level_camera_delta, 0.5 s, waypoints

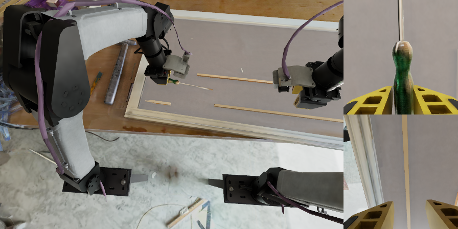R 334 419 206, -1 100 -1, 15 1 99, 32. L -43 500 329, 21 97 -9, -26 -3 -96, 18. Camera 545, -4 93 35, 100 4 0

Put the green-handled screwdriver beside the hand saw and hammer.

R500500500500500500501 L430459483502450499482
